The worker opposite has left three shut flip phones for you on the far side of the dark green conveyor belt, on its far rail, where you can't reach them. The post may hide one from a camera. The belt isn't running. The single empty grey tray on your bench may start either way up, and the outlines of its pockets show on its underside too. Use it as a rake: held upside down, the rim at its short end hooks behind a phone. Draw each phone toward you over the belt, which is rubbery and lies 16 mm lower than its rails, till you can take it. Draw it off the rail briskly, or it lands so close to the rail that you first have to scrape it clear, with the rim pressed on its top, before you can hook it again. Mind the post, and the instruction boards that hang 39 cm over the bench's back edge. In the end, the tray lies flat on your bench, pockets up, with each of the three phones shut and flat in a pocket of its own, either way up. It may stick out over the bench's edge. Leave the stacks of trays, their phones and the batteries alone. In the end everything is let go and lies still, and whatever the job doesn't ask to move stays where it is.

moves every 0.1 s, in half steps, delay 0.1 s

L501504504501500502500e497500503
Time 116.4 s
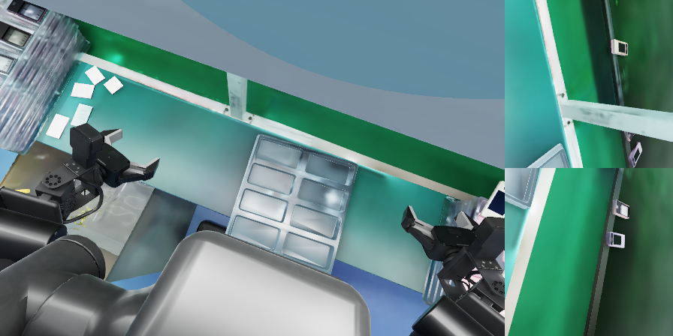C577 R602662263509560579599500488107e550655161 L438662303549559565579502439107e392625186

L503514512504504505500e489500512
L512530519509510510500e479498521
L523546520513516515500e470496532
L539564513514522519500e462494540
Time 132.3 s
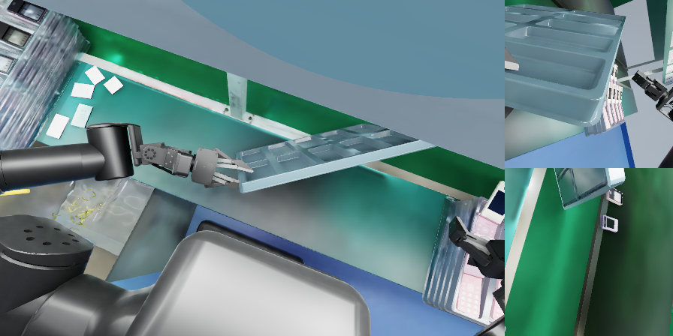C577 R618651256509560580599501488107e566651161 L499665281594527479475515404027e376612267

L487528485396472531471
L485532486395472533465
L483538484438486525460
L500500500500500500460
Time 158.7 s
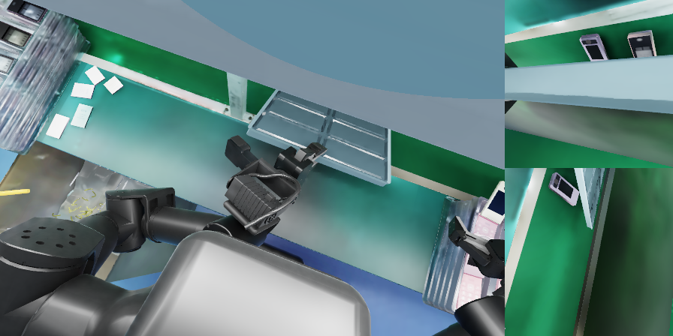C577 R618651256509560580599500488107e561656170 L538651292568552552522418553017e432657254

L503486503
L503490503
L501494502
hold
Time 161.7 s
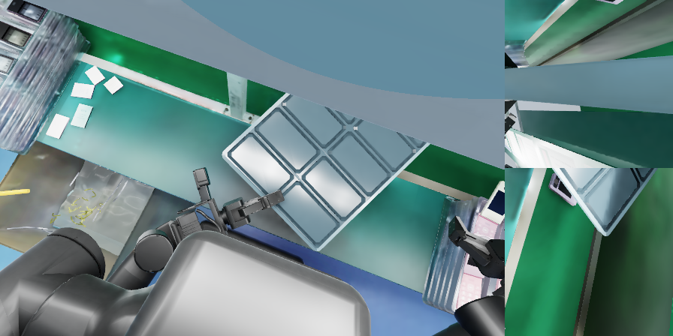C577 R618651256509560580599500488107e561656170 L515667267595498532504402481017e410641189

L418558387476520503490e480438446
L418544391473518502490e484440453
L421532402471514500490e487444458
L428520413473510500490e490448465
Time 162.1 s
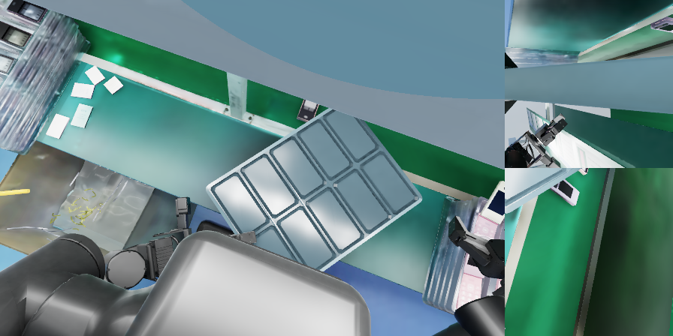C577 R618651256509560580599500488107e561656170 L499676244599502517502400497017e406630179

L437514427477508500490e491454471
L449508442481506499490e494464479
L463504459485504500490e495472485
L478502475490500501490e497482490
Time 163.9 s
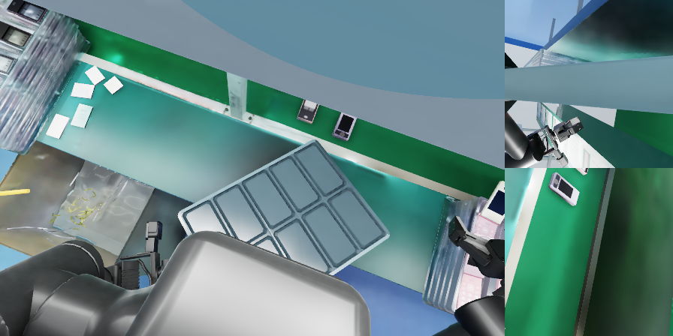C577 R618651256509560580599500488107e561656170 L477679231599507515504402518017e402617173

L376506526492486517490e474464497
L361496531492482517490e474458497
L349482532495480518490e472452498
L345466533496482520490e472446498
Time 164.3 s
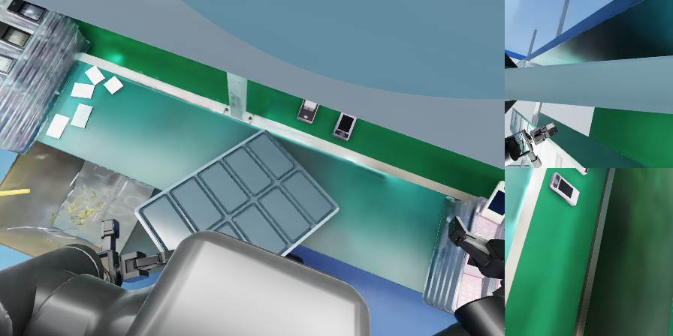C577 R618651256509560580599500488107e561656170 L449677238595517527511403523016e397609172

L346450535497482520490e473444500
L353434537504482520490e475442501
L364420534506484519490e477442500
L378410532505488517490e480444504
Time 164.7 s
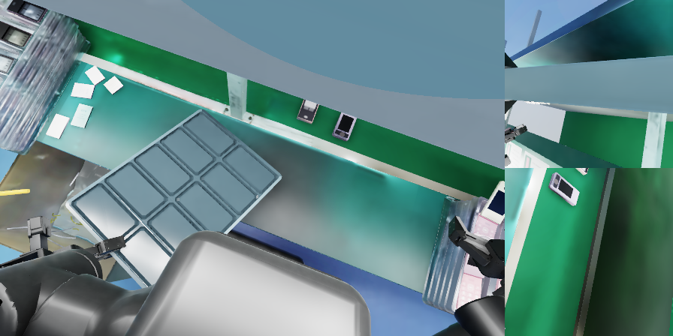C577 R618651256509560580599500488107e561656170 L423666245588526539518405524016e393600172

L395406533507490517490e481446506
L415406529508492514490e485450506
L434414524508494512490e489456505
L450426521507496510490e491464505
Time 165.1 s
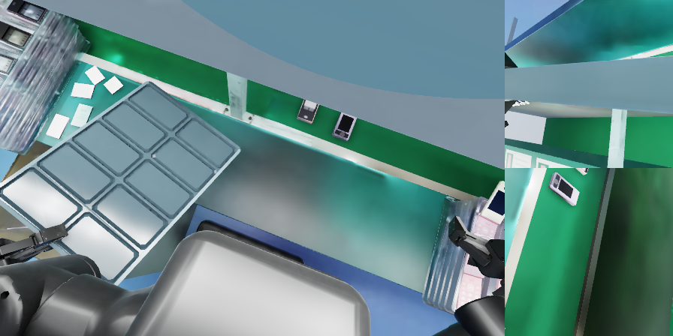C577 R618651256509560580599500488107e561656170 L402644252582532548525405520016e390589173

L467444514506498507490e493474504
L481468508e497486503
L492488502e499494502
hold
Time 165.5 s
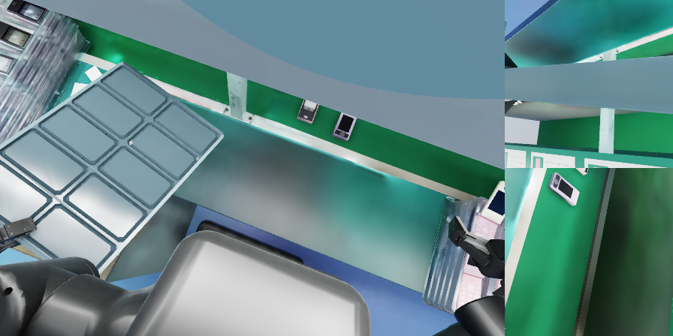C577 R618651256509560580599500488107e561656170 L398636254580533549528406517016e389585174

hold
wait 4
L499504504e500504500
L500512513504498499490e499518502
L499524525507494496490e497536505
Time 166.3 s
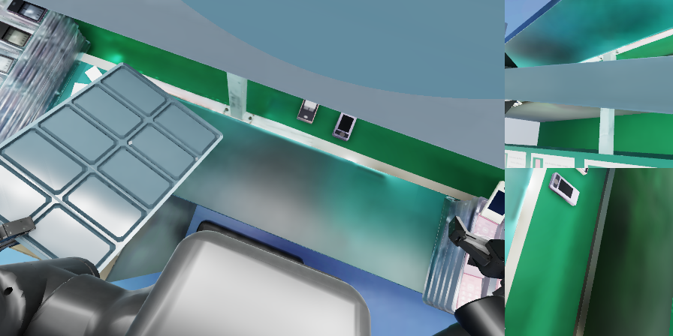C577 R618651256509560580599500488107e561656170 L397637255580533550528406517016e388587174

L499536538510492493490e495556510
L501546552511490488490e491572517
L505554567512488486490e491588526
L512562582514488483490e492598536
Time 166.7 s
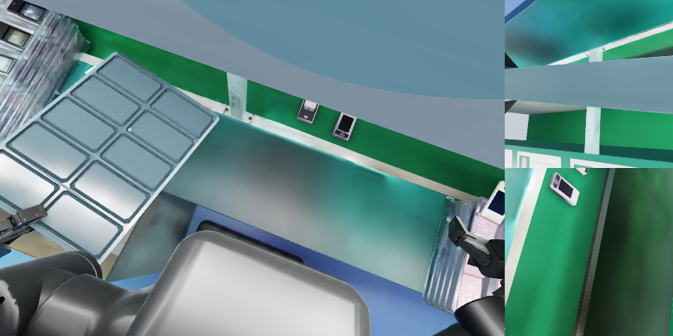C577 R618651256509560580599500488107e561656170 L397645263578527556522404514016e387597177

L518568597514488483490e493606548
L526570609511488482490e499612561
L538570622509490481490e503614574
L549568636509492481490e508612589
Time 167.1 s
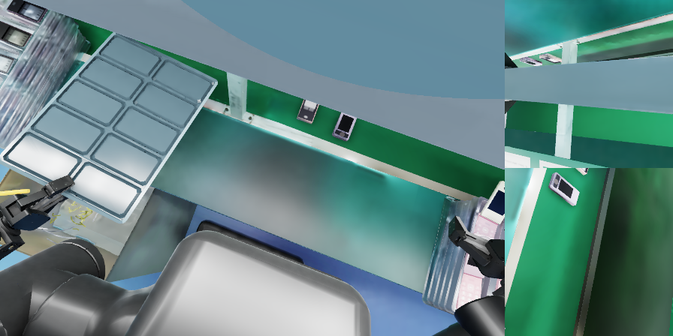C577 R618651256509560580599500488107e561656170 L400660282575515564511401510016e386617187

L560560647507494481490e513604600
L573552656504496484490e516594612
L581542660500498487490e521582621
L588530662499500488490e525570628
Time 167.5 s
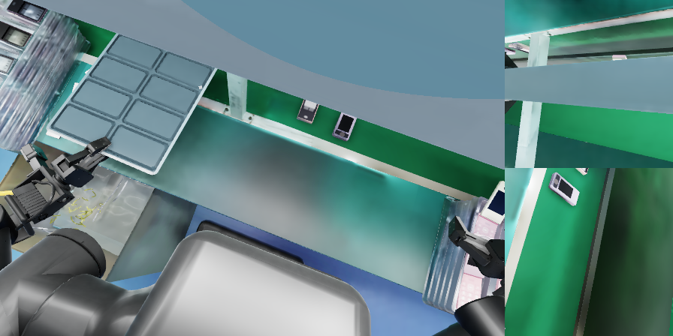C577 R618651256509560580599500488107e561656170 L412675310573507568500400510016e388636207

L590518661498502492490e527554634
L590506657497504497490e530538635
L587492652496506499490e529522633
L581482645495506504490e528508629
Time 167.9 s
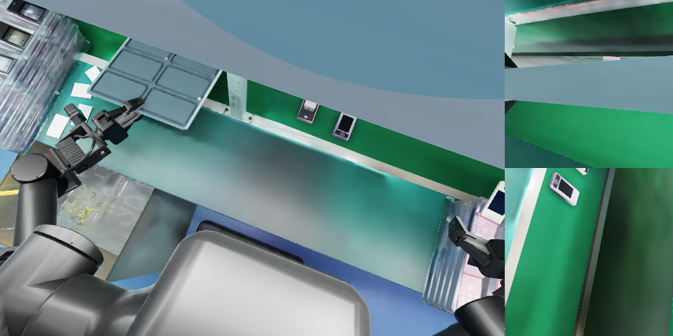C577 R618651256509560580599500488107e561656170 L429681340574509567498401515016e394646232

L569474636496504507490e528496621
L560466624496502507490e526486609
L548462611496502507490e523478599
L537462597497502509490e520472588
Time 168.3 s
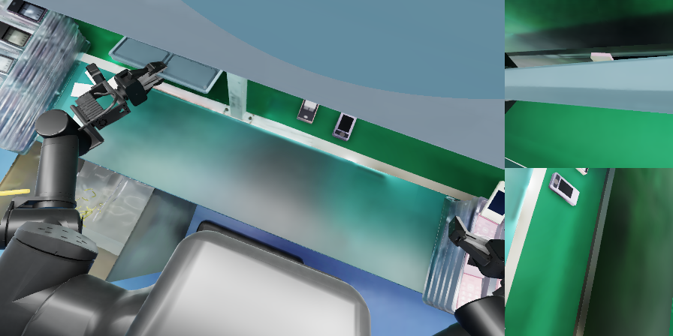C577 R618651256509560580599500488107e561656170 L442678368575518564505403522016e399645257

L526460586497500511490e516470575
L517462572498500509490e512472561
L511466557498498507490e510476547
L506474542498498507490e508482533
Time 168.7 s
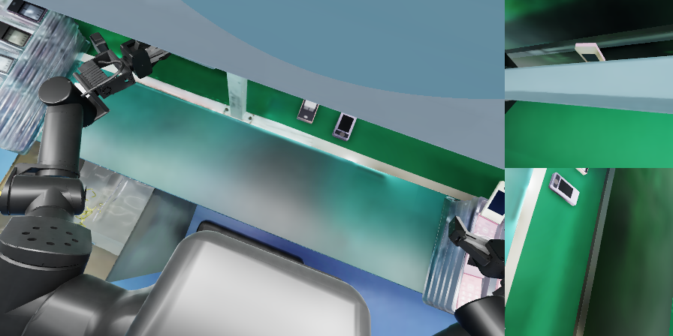C577 R618651256509560580599500488107e561656170 L446673381573525563511404525016e401640269

L505482525e504488520
L503490512e503494510
L502494506
L501496504
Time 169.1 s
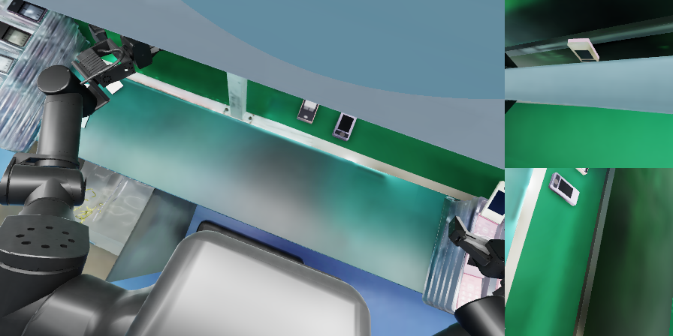C577 R618651256509560580599500488107e561656170 L446671385573527563513404526016e402638273

L501496504
L502496501
L502496501
hold
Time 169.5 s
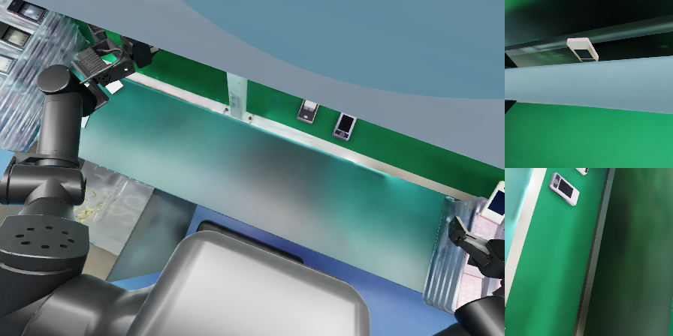C577 R618651256509560580599500488107e561656170 L446671385573527563513404526016e402638273

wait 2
L500500500489500505490
L500500500476500509490
L502494501479500506490
L503492503485500506490
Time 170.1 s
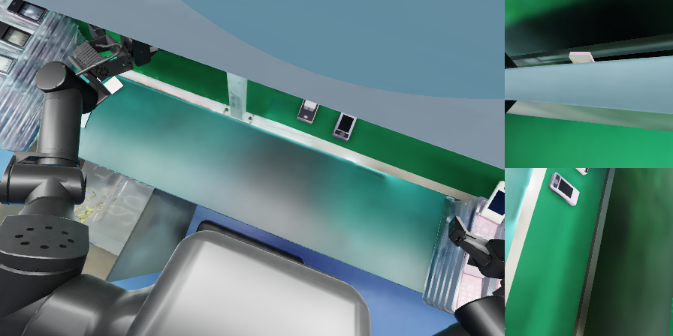C577 R618651256509560580599500488107e561656170 L446671385571538559518409538016e403638273

L502496501491500505490
L502504499
L499510496
L499510496
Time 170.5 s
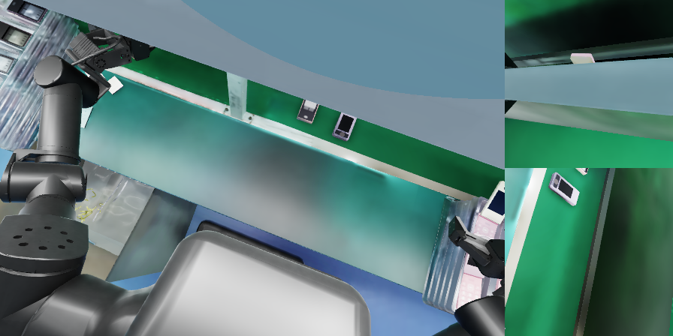C577 R618651256509560580599500488107e561656170 L446669385570541558519410540016e403637274

L499510496
L499510496
L499508496
L499508498
L499506498
L499506498
L499506498
L499504498
L501504498
hold
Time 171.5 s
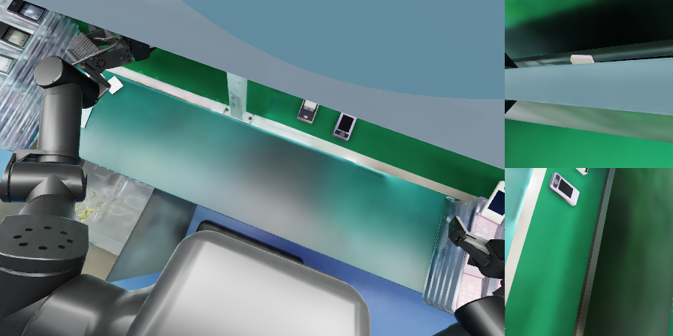C577 R618651256509560580599500488107e561656170 L446670385570541558519411541017e403637274

hold
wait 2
L499498498e499502498
L500494492e499508490
L497486484498498499490e497516476
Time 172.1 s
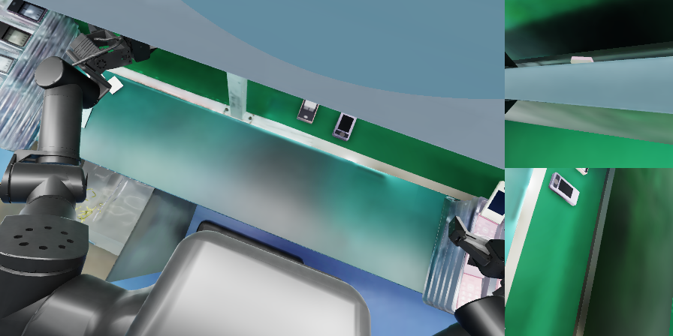C577 R618651256509560580599500488107e561656170 L446670384570542558520411541017e403639272

L493478475494496500490e494522464
L487472462492496500490e492526452
L480466447492494500490e489530443
L472464435490494503490e488530433
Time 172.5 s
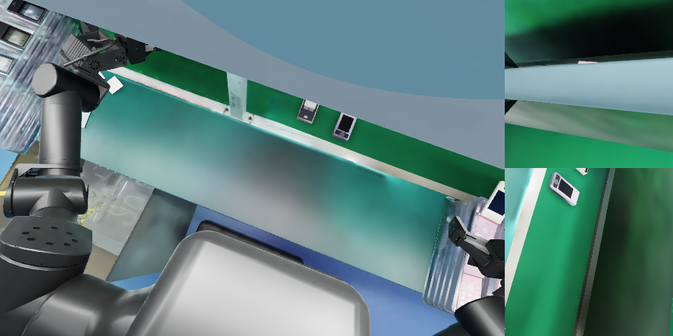C577 R618651256509560580599500488107e561656170 L445666378568546557520414547017e402642266

L466464420487496504490e487526429
L461460409485496505490e486522425
L460462399485496506490e485518421
L462464392486498508490e485514421
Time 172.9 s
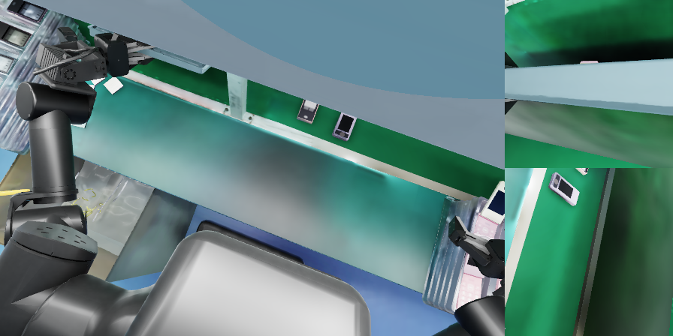C577 R618651256509560580599500488107e561656170 L437657359564556552523421557018e399647250

L464468394484500509490e487508427
L470472400486502510490e489504436
L476476413488502510490e490500445
L485480434492502507490e492498459
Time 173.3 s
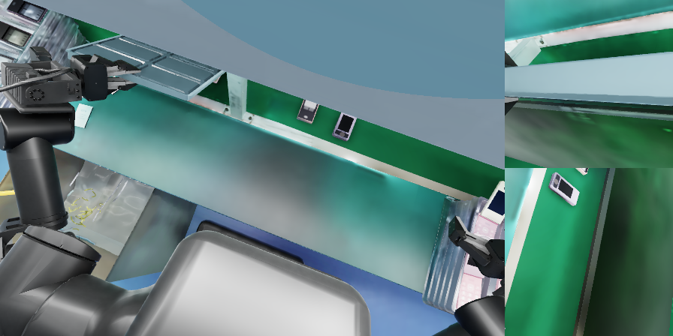C577 R618651256509560580599500488107e561656170 L432653340560566545528429565019e397649239

L490488459495502504490e495498475
L497492484e499500490
L499494496
L500496500
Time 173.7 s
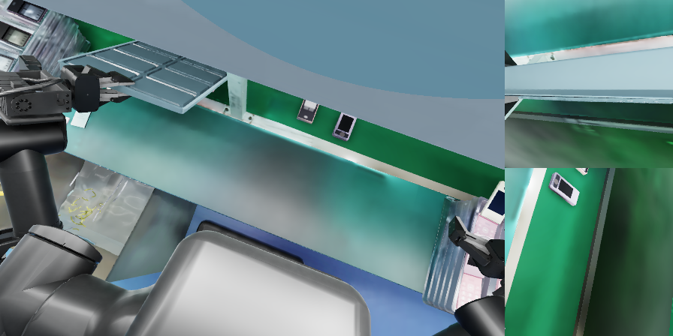C577 R618651256509560580599500488107e561656170 L430651333559569542531432567020e397649234

L500496500
L500496500
L500496500
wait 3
L501498502515500494490
L501496502528500490490
L498502499528498488483e492494452
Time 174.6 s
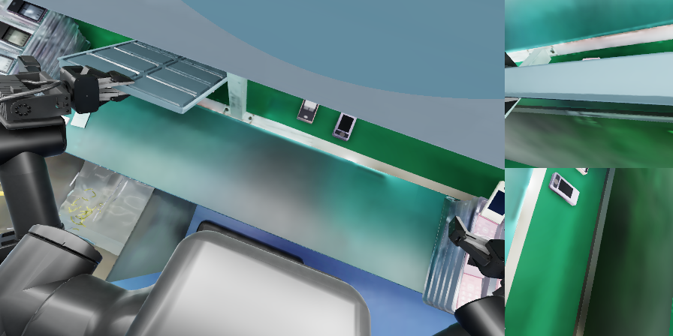C577 R618651256509560580599500488107e561656170 L430650333561564547529427561017e397649232

L498500501530498487485e487490456
L496506495515500495485
L498502499503500497485
L501494502
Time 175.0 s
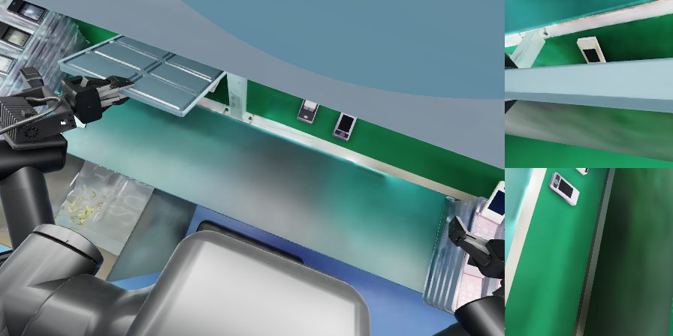C577 R618651256509560580599500488107e561656170 L430651333564552556524417550016e397649225

L501494502
L501492502
L501492504
L501494502
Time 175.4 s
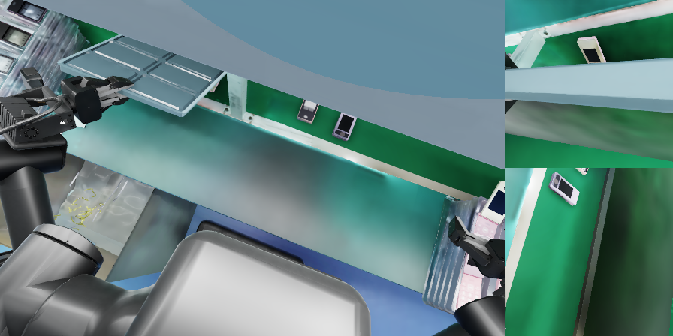C577 R618651256509560580599500488107e561656170 L430651333564552556524417550016e397649225

L501496502
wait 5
Le500500500
L496502501501498502490e497498497
L490504503503496503490e494496493
L484508503506494505490e492494488
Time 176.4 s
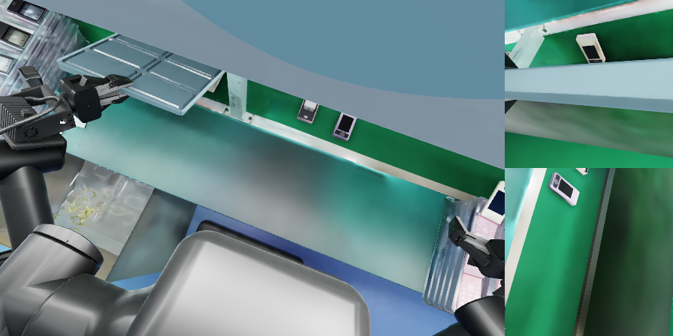C577 R618651256509560580599500488107e561656170 L430650334564551557523416549016e397649225

L478510502506494505490e489490484
L473510502508494506490e486488481
L470512503509492508490e485486477
L466516500509492510490e484484474
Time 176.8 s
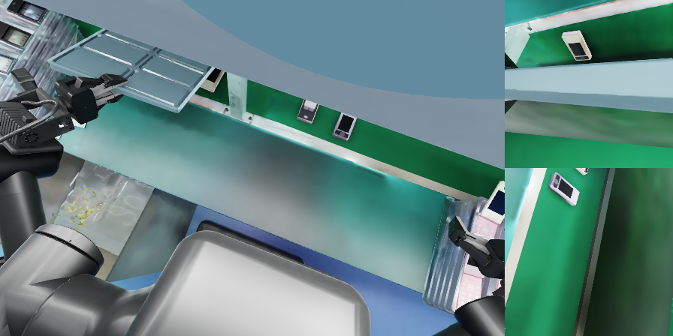C577 R618651256509560580599500488107e561656170 L424651335559548565524413543016e394646221

L463516496512494511490e481480470
L461514495514494512490e480478468
L458516492514494512490e480474466
L459516487515498514490e478472467
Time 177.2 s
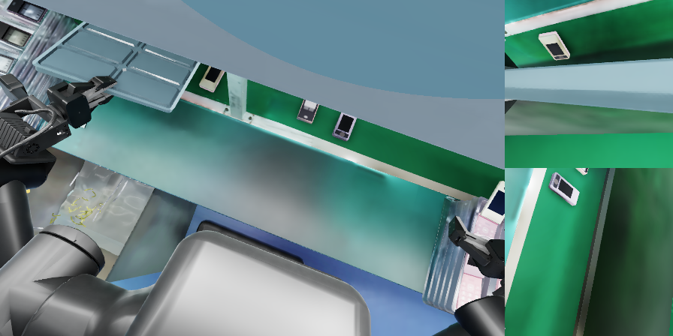C577 R618651256509560580599500488107e561656170 L418652336553545572528411535016e391643216

L459516483513500517490e476468468
L461514480513502517490e475464466
L463514473515506516490e475462466
L464514469513508517490e477460465
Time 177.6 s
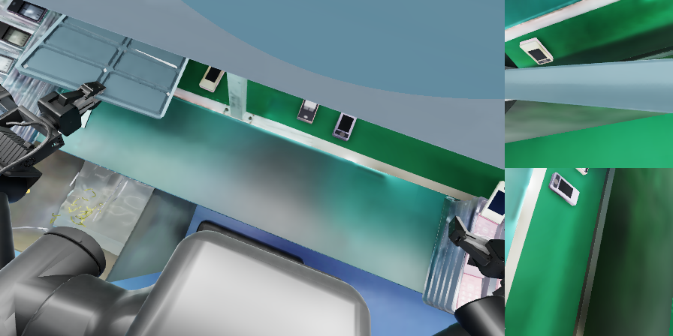C577 R618651256509560580599500488107e561656170 L411654333550540577538410523016e387637210

L466516462511510517490e477456465
L470514457511514517490e478454467
L473516452509516516490e478450467
L474516447506518515490e477448471
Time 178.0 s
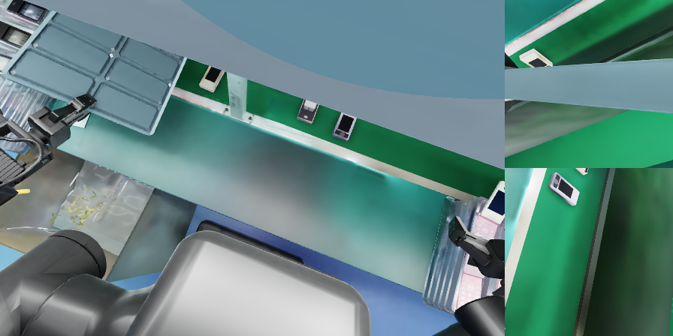C577 R618651256509560580599500488107e561656170 L405655326553537577549413508016e382628204

L476516440504522513490e479446473
L478516433502524514490e480446475
L479514429500524513490e482444476
L480512427497526509490e483442478
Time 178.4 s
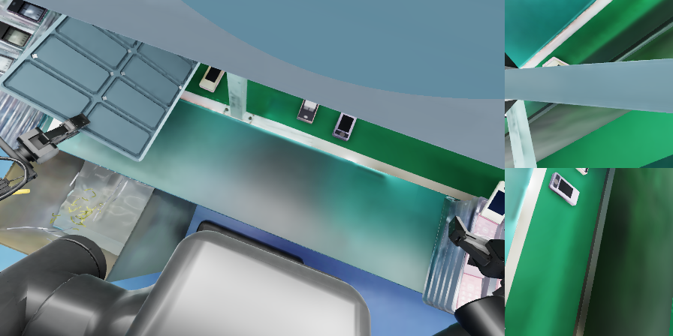C577 R618651256509560580599500488107e561656170 L401658312563539567557418494016e378617198

L479510423494526508490e483442484
L477508421492526507490e485442486
L476504419489526505490e486442488
L476500419487524504490e489444491
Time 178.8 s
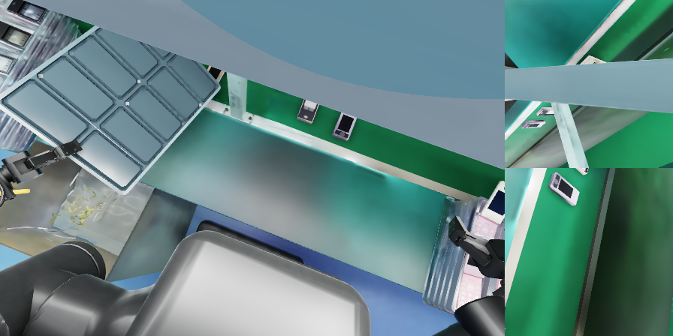C577 R618651256509560580599500488107e561656170 L399658298573542553557419486016e375607196

L474496420486522502490e489444493
L475492424484522501490e490446495
L474488426482520501490e491448498
L473482431484518501490e494450500
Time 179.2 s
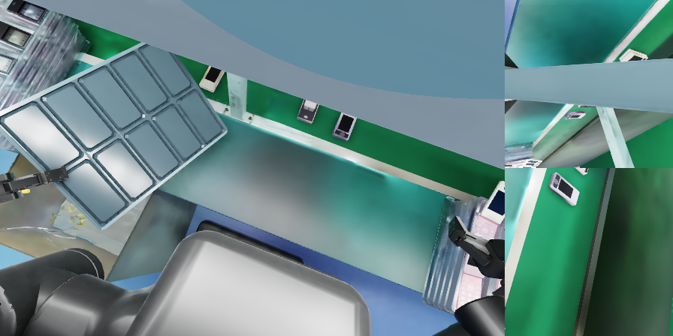C577 R618651256509560580599500488107e561656170 L394656282581546535554417484016e373597195

L474480435483516499490e494452500
L476478440480514497490e495456504
L478476448481512499490e495460506
L478474454483510499490e497462505
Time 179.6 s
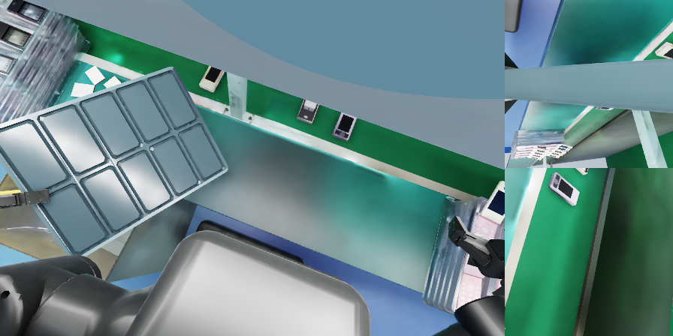C577 R618651256509560580599500488107e561656170 L389650268586548518550414489016e371587195

L482474460485510498490e497466505
L483478465487508498490e497470505
L485480471487506500490e499474504
L487482477489504499490e499478504
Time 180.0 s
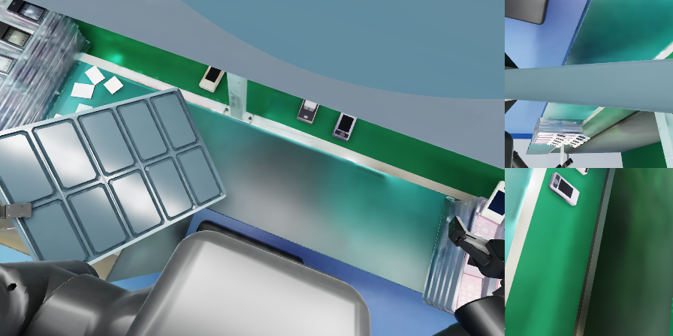C577 R618651256509560580599500488107e561656170 L387646261588547509547412493016e371582196

L490484482491504498490e499482504
L492490486494502500490e499486504
L495494491e501490502
L496498495e500496500
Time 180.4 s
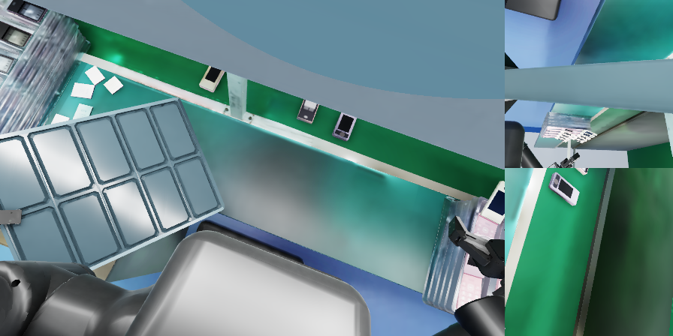C577 R618651256509560580599500488107e561656170 L385643258589546505546411497016e371579197

hold
hold
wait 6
L505504503500502500490e497502505
L517512508501506498490e493508512
